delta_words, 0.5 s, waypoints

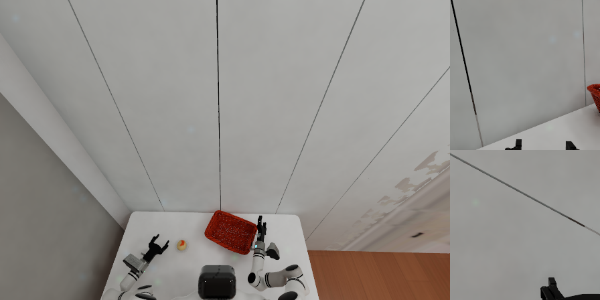R 233 1172 518, 23 13 96, 45 87 -22, 62. L -352 1200 419, 40 26 88, 88 16 -44, 62. Camera 1320, 1 73 69, 100 -1 0

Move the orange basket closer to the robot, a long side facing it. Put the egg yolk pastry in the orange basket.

R left 48 up 38 near 49 tipnear 19 cw 10 tipleft 20 L right 24 down 15 near 2 tipnear 12 cw 14 tipleft 10
